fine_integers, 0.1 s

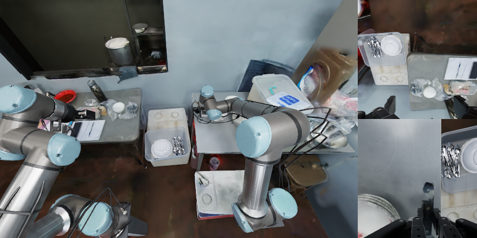R 625 -160 106, 27 -3 -96, 12 99 0, 18. L 371 457 435, 49 -1 -87, 0 100 -2, 88. Camera -97 50 971, 62 -3 -78, -7 -100 -1
62533,-15975,10649,1718,28661,-270,1800,37064,45714,43455,-58,26246,-198,8755

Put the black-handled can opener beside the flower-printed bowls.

65672,-15644,3270,839,28623,-166,0,37065,45714,43459,-58,26245,-198,8760
